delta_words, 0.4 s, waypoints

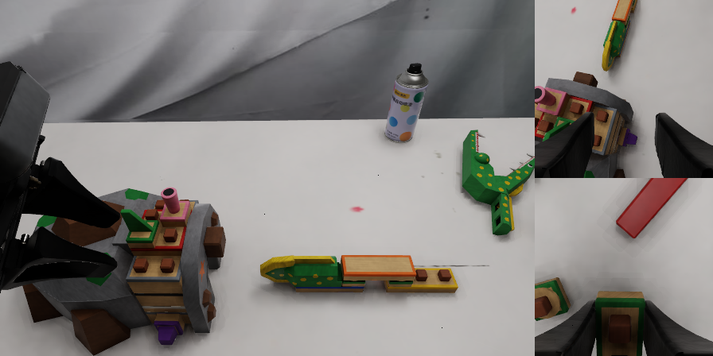R 462 418 299, 0 100 1, 94 0 33, 31. L -156 237 188, 60 77 22, 22 11 -97, 43. Camera 471, -3 68 73, 100 5 0

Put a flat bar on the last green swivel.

R left 55 up 5 near 27 tipnear 1 ccw 16 close 11 L open 1
